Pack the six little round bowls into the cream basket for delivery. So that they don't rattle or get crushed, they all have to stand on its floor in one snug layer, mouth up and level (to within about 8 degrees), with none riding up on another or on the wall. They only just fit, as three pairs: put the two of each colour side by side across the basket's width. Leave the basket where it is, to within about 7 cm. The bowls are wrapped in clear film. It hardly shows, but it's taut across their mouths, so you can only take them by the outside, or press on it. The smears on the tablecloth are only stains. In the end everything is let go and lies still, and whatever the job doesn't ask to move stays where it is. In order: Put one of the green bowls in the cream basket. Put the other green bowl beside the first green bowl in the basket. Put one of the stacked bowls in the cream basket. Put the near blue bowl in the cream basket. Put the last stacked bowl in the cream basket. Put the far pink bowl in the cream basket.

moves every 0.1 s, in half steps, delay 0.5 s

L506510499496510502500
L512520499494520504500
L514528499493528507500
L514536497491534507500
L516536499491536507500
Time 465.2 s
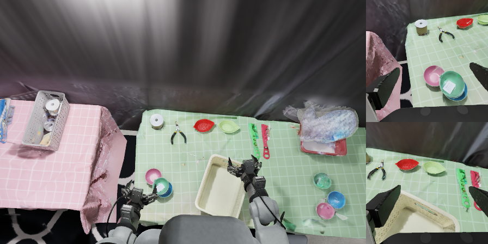C569 R564821339491559580599499512101e586764188 L460823311514560579598501482101e428741171

L514538499491534509500
L518538498491534507500
L518538498489536507500
L514534501491532509500
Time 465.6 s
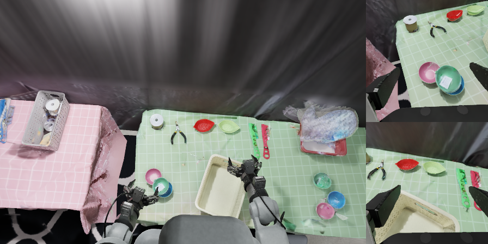C569 R564821339491559580599499512101e586764188 L463827310525564573594502466101e420742175

L512528503493526507500
L512524499494522504500
L504514500496512502500
L504512500496510502500
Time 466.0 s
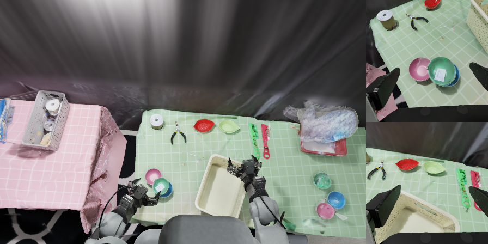C569 R564821339491559580599499512101e586764188 L467835309539570560582502443101e408744186

L508514497496512502500
L506514499496514502500
L506516498496514502500
L504516502496512504500
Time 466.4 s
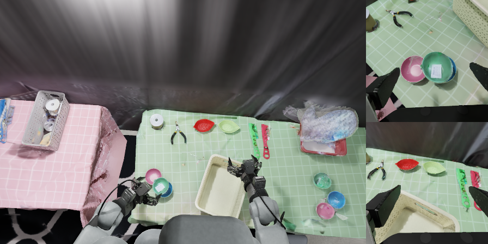C569 R564821339491559580599499512101e586764188 L469840309546574549571503429101e401746197

L504512500498510502500
L502504500
hold
hold
